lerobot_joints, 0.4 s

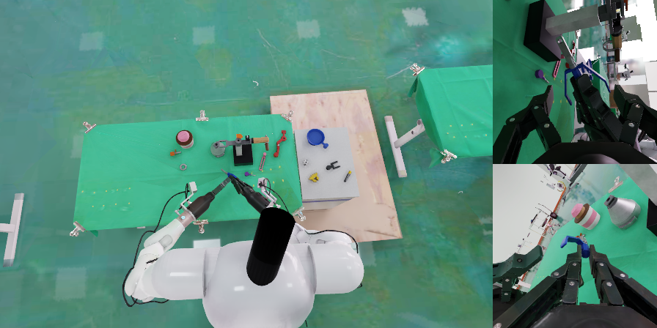R joints 34 -70 -84 52 53 -48 -55, 387 87 148, 71 68 -18, 29 -51 -81, 12. L joints -14 56 20 -55 25 55 -26, 366 112 161, 68 -67 -28, 5 -33 94, 80. Camera 55 30 1415, 30 -1 -95, -3 -100 0
{"right_j1.pos": 34.3, "right_j2.pos": -70.0, "right_j3.pos": -84.2, "right_j4.pos": 52.0, "right_j5.pos": 53.2, "right_j6.pos": -48.1, "right_j7.pos": -55.0, "right_grip.pos": 12, "left_j1.pos": -14.1, "left_j2.pos": 56.4, "left_j3.pos": 20.2, "left_j4.pos": -54.6, "left_j5.pos": 25.1, "left_j6.pos": 54.6, "left_j7.pos": -25.8, "left_grip.pos": 83}

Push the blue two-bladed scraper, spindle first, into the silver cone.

{"right_j1.pos": 34.3, "right_j2.pos": -70.0, "right_j3.pos": -84.2, "right_j4.pos": 52.0, "right_j5.pos": 53.2, "right_j6.pos": -48.1, "right_j7.pos": -55.0, "right_grip.pos": 0, "left_j1.pos": -26.7, "left_j2.pos": 49.5, "left_j3.pos": 25.5, "left_j4.pos": -51.8, "left_j5.pos": 33.7, "left_j6.pos": 54.0, "left_j7.pos": -25.6, "left_grip.pos": 83}
